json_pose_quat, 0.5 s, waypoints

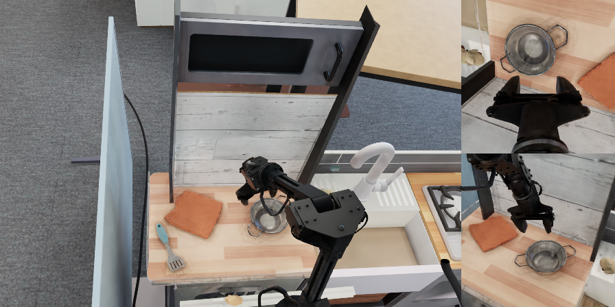R 292 23 87, 17 -22 -96, -16 96 -25, 56. Camera -196 252 913, 59 -17 -79, -11 -99 13
{"arm": {"position": [0.292, 0.023, 0.087], "rotation": [0.075, -0.090, 0.986, -0.119], "gripper": 0.056}}

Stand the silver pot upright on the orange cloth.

{"arm": {"position": [0.287, 0.028, 0.083], "rotation": [-0.006, 0.060, 0.984, -0.168], "gripper": 0.046}}
